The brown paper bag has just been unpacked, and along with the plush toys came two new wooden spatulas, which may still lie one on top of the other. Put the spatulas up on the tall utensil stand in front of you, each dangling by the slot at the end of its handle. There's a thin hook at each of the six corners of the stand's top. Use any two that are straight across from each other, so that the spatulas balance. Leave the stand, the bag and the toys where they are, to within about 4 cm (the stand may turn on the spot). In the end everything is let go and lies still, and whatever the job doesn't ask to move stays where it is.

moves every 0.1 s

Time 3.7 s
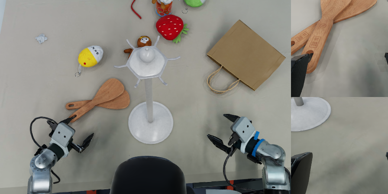C566 R547695318432543559564496577082e573675243 L443704319547545576582511444082e430681238

L501498506496502502461
L501496511492504504461
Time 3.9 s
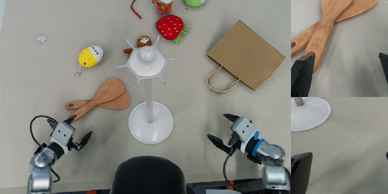C566 R547695318432543559564496577082e573675243 L443703321547547575581512442060e429680240

L502495517487506507474
L503496519484507508493
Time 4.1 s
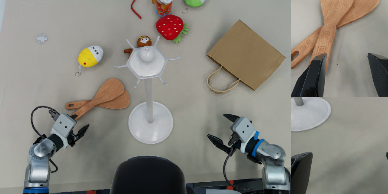C566 R547695318432543559564496577082e573675243 L443701325548554569577512438044e426678246

L502500520482508509500
L501504518481507508500
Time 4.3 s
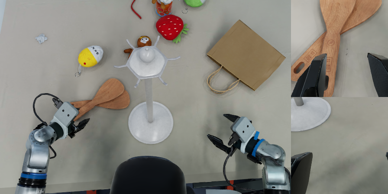C566 R547695318432543559564496577082e573675243 L444700329548562561573510433044e424674255

L499507510486504505500
L498508508487503505500
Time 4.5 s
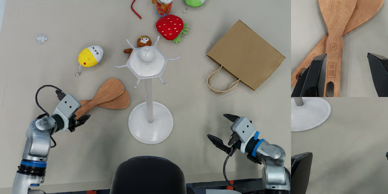C566 R547695318432543559564496577082e573675243 L445701331549568554571505430044e423671261

L498507508489503505500
L497503512491503507500
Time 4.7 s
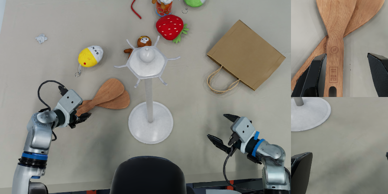C566 R547695318432543559564496577082e573675243 L445701333549572549569503427044e424669265

L497505508491502506500
L496503505494501504500
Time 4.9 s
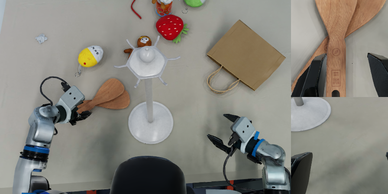C566 R547695318432543559564496577082e573675243 L446702335548576545567501426044e424668268

L496503505495501504500
L496501506496501504500
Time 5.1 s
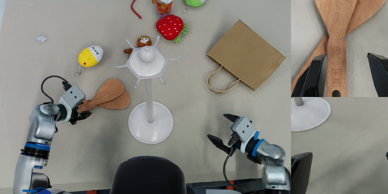C566 R547695318432543559564496577082e573675243 L445702335547578542566500425044e425667270

L497500509496502504500
L497501509495502504500
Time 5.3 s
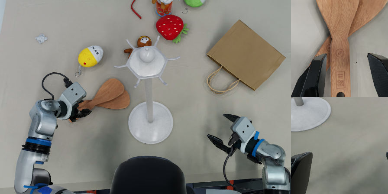C566 R547695318432543559564496577082e573675243 L445703336546580539565499424044e425666273

L497501507497501503500
L497500503
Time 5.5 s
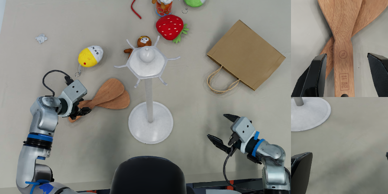C566 R547695318432543559564496577082e573675243 L445703337545582536565498424044e426666275

L498498502
L499496503
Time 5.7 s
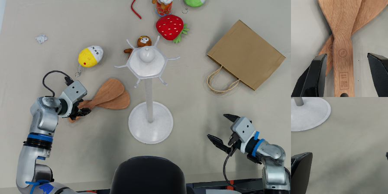C566 R547695318432543559564496577082e573675243 L445704337545582536564498424044e426666275

L499496503
L499496503
L499496503
L499496503
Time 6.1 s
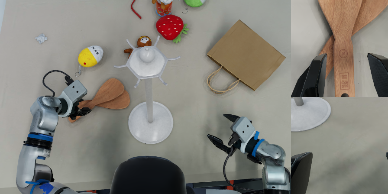C566 R547695318432543559564496577082e573675243 L445703337545582536564499424044e426666275

L499497502
hold
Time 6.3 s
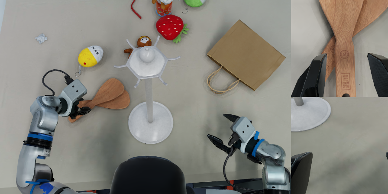C566 R547695318432543559564496577082e573675243 L445703338545582537565499424044e426665275

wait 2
L499505500500499499500
L499510499
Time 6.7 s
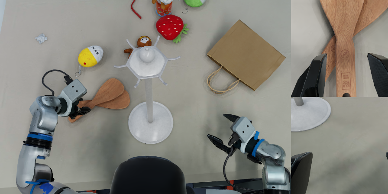C566 R547695318432543559564496577082e573675243 L444703337545582537565499424044e426666275

L500512499
L501511500
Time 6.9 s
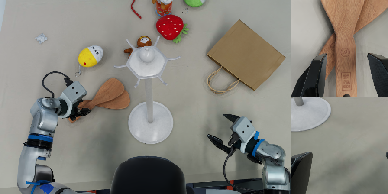C566 R547695318432543559564496577082e573675243 L444705337545581537565498424044e427667274

L501510500500500498500
L501511500
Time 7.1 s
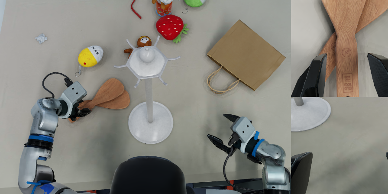C566 R547695318432543559564496577082e573675243 L444707337545581537565498424044e427667274

L501511499
L501509499
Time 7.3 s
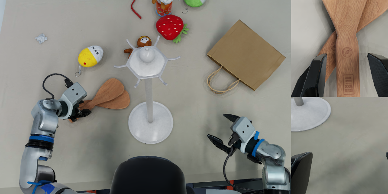C566 R547695318432543559564496577082e573675243 L444708337546581537565498424044e427668274

L501506499
L502504499
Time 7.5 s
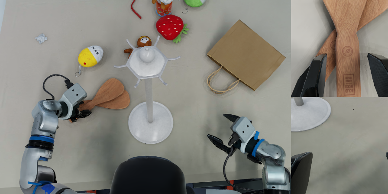C566 R547695318432543559564496577082e573675243 L444709337546581537566498424044e427668274

L501503499
L502503499
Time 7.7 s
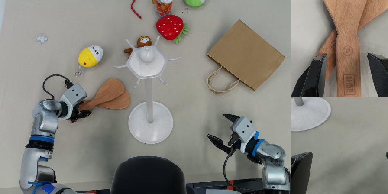C566 R547695318432543559564496577082e573675243 L444709337546581537566498424044e427668274

L502502499
L502502499
L501502500
L501502500
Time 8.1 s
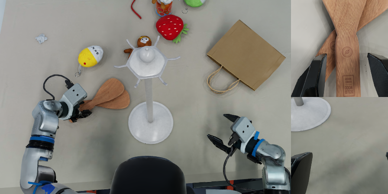C566 R547695318432543559564496577082e573675243 L444709337546580537565498424044e427669274

hold
hold
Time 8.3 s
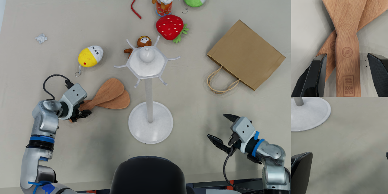C566 R547695318432543559564496577082e573675243 L444709338546580538565498424044e427669274

hold
L500502499500499500493
L500503499500499500493
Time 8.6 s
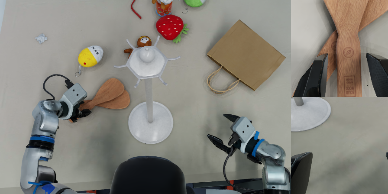C566 R547695318432543559564496577082e573675243 L444709338546580538566499425040e427669274

L501503498499500499495
L501503498
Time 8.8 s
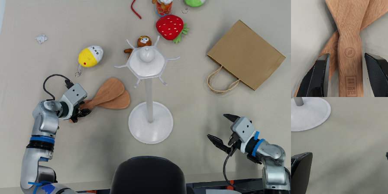C566 R547695318432543559564496577082e573675243 L444709338546580539566499425037e427669274

L501503497
L501503497
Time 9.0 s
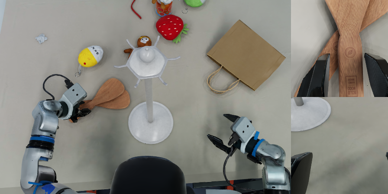C566 R547695318432543559564496577082e573675243 L444709338546580539566499425037e427669274

L501503497
L501503497
L501503497
L501502498
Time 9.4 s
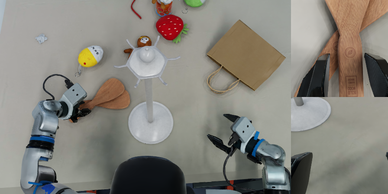C566 R547695318432543559564496577082e573675243 L444709338546580539566499425037e427669274

L501501498499500500463
L501500498499500500463
